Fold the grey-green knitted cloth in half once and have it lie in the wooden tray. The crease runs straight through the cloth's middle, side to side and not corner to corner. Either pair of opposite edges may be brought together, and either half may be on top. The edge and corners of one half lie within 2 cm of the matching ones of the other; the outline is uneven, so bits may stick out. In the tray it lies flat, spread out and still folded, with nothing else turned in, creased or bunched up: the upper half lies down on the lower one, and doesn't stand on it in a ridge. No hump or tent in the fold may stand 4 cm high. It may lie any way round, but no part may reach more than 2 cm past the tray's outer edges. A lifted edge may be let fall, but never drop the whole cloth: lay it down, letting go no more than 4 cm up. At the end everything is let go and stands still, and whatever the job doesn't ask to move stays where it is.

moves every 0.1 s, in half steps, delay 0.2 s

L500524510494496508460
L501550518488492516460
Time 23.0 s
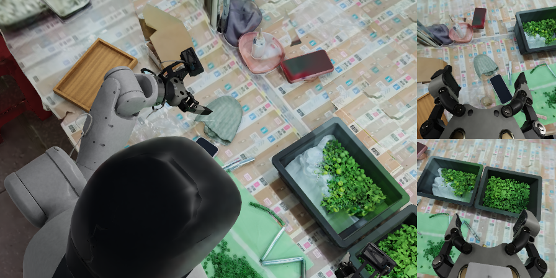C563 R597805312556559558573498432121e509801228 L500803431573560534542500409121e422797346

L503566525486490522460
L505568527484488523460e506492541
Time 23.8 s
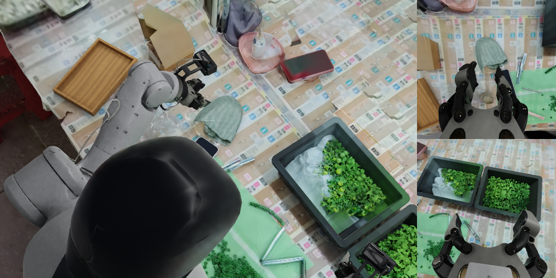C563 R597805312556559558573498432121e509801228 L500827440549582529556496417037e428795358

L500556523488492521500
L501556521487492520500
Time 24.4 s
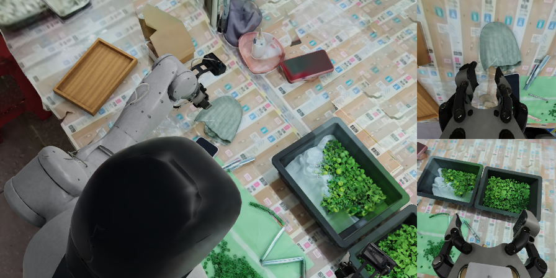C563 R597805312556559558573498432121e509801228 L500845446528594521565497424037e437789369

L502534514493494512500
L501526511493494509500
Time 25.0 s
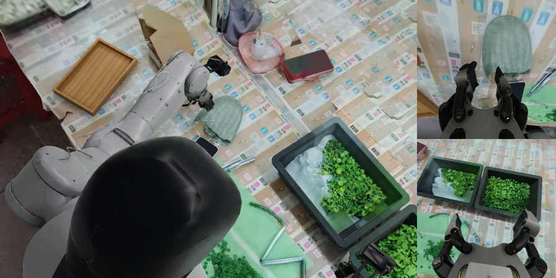C563 R597805312556559558573498432121e509801228 L500853450517597515569499428037e444783376

L499512507496498505500
L498514506496498505500
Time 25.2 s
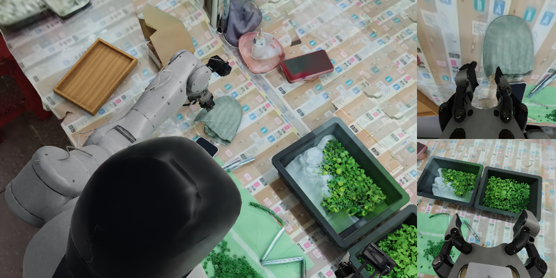C563 R597805312556559558573498432121e509801228 L501854450516598514570499428037e445782378

L499512507496498505500
L498508506
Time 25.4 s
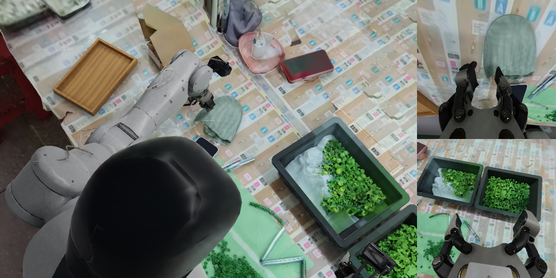C563 R597805312556559558573498432121e509801228 L501856451514598513570499429037e447780379

L499502504
hold
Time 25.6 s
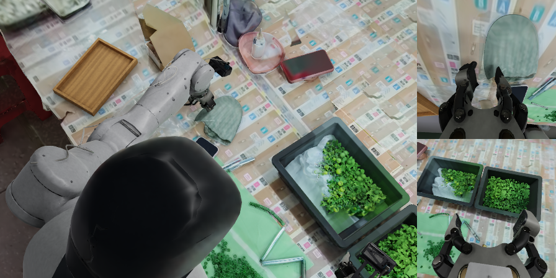C563 R597805312556559558573498432121e509801228 L501857451513598512571499429037e448779380

hold
hold
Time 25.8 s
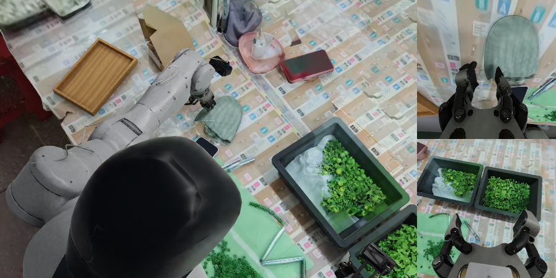C563 R597805312556559558573498432121e509801228 L501857451513598512571499430037e449778381

L500504503502498501500
L502508504502496501500
L503510502500494500500
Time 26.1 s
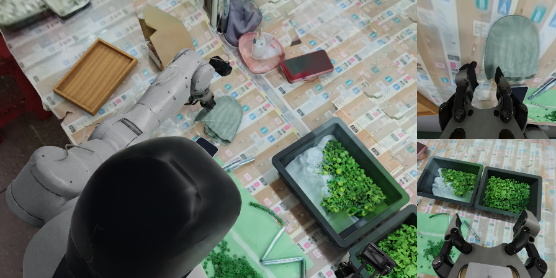C563 R597805312556559558573498432121e509801228 L500857451512598512571500430037e449778381

L506510502
L506512499
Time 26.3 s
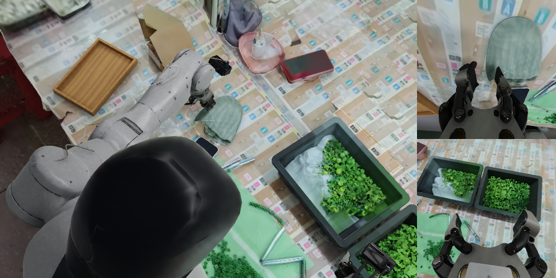C563 R597805312556559558573498432121e509801228 L500858452512598513573501431037e449778381

L504512498
L504514495
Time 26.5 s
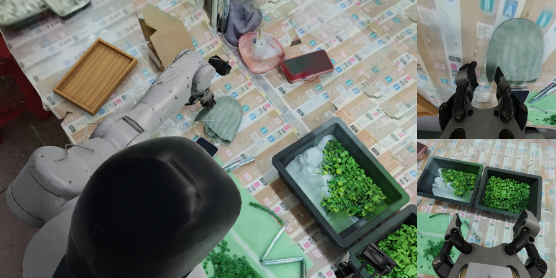C563 R597805312556559558573498432121e509801228 L500859453512598513573500432037e450777381

L504514495
L504514495
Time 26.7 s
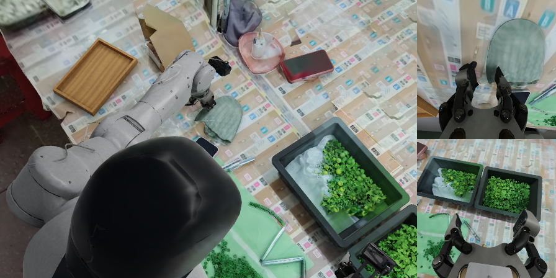C563 R597805312556559558573498432121e509801228 L500860453512598513573500432037e451777382

L502514497
L502514497
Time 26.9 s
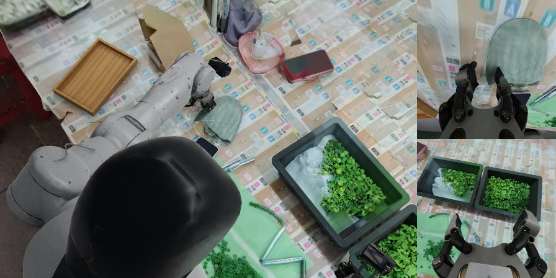C563 R597805312556559558573498432121e509801228 L500862453512598513573500432037e451776382

L502514497
L504516495
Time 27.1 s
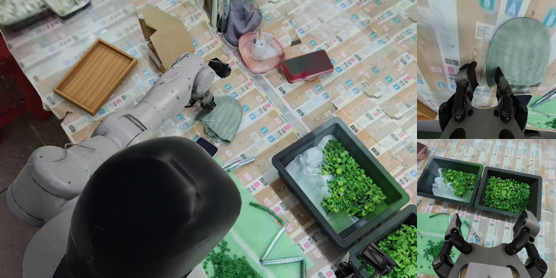C563 R597805312556559558573498432121e509801228 L500863453512598513573500432037e452775382

L500500500
L500500500
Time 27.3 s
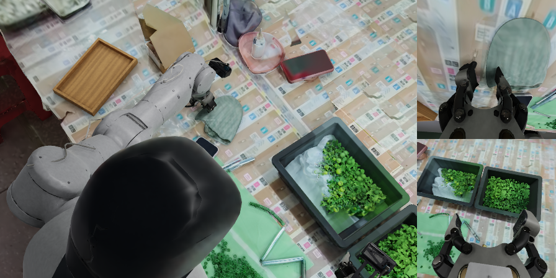C563 R597805312556559558573498432121e509801228 L501863454512598514573500432037e452774383

hold
hold
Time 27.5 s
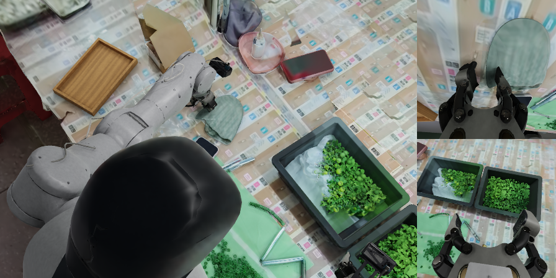C563 R597805312556559558573498432121e509801228 L501863454512598513573500432037e453774383

hold
L500502497501500498464
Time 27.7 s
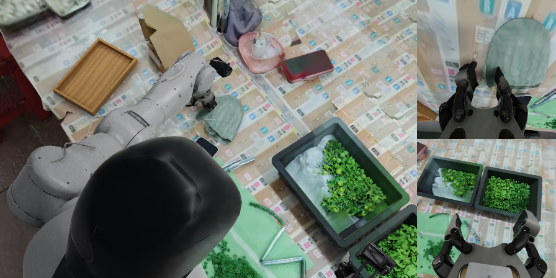C563 R597805312556559558573498432121e509801228 L501863454512598513573500432037e453774384

L500504497501500498464
L497506495500500500476
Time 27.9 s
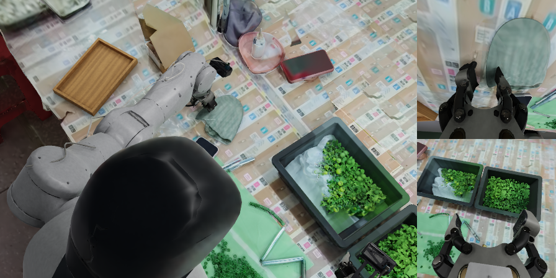C563 R597805312556559558573498432121e509801228 L502862454513598514573500432025e453774383

L500504497499500502492
L500502497499500502492
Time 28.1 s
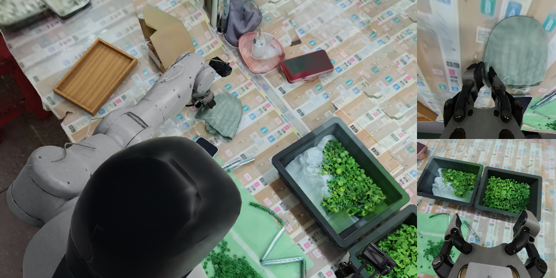C563 R597805312556559558573498432121e509801228 L501863454513598514573500432009e452774383

L500502497500500500492
L501504498
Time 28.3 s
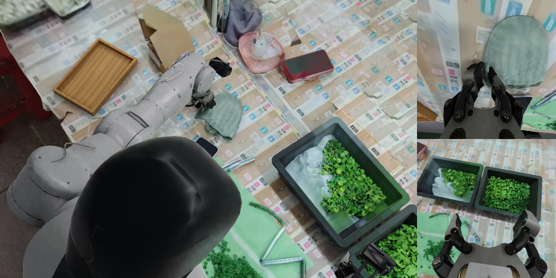C563 R597805312556559558573498432121e509801228 L501863454512598514573500432009e453774383

L501506498
L501506498
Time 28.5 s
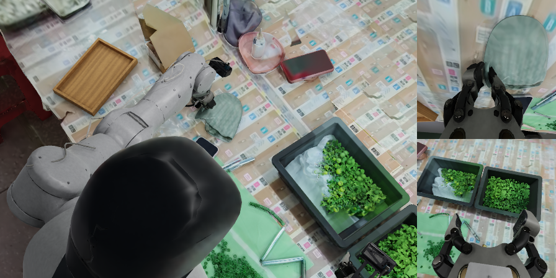C563 R597805312556559558573498432121e509801228 L501863454512598514573501432009e453774383

L501504498
hold
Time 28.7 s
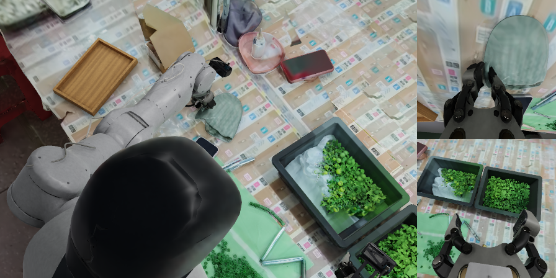C563 R597805312556559558573498432121e509801228 L501863454512598514573500432009e453774383

L500500497
L500496497
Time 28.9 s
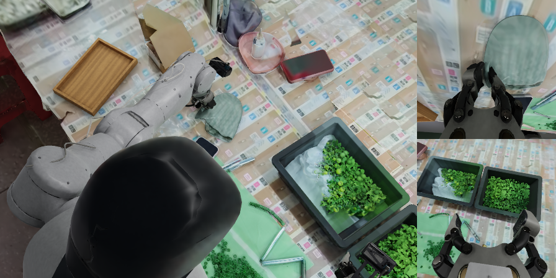C563 R597805312556559558573498432121e509801228 L501863454512598514573500432009e453774383

hold
L500500500
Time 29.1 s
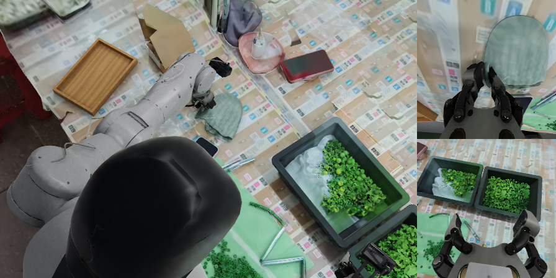C563 R597805312556559558573498432121e509801228 L501863454512598514573501432009e452774383

L500500500
hold
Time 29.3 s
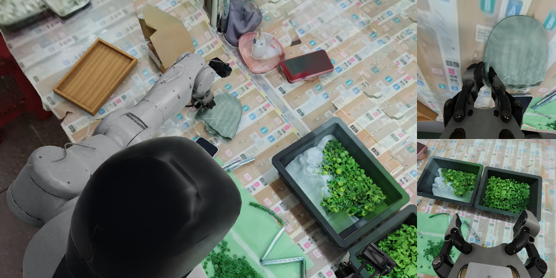C563 R597805312556559558573498432121e509801228 L501863454512598514573501432009e452775383

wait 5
L500474500504500498492
L503448500508500496492
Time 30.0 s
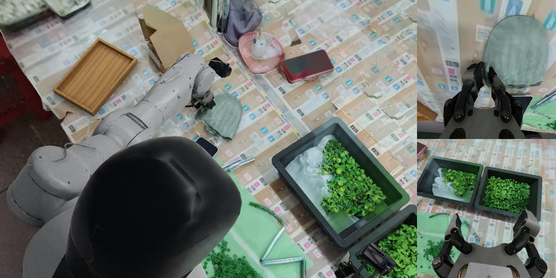C563 R597805312556559558573498432121e509801228 L501863454512598514573500432009e451776382

L506422502515502491492
L506408502517502491492
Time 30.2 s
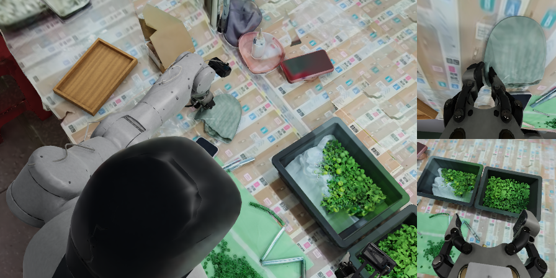C563 R597805312556559558573498432121e509801228 L501860453512598515573501432009e450777381

L497404500517500491492
L492404501515500491492
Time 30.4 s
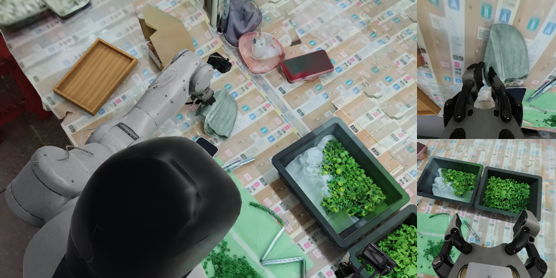C563 R597805312556559558573498432121e509801228 L501852453515597519573502432009e445782378

L472402503509500495492
L459396503507500498493
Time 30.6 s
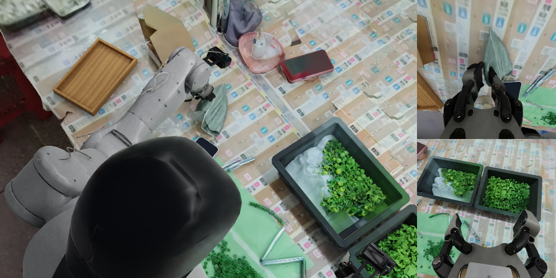C563 R597805312556559558573498432121e509801228 L501841452519595524573503432009e441785375

L445418508506500499492
L438444507507500501493
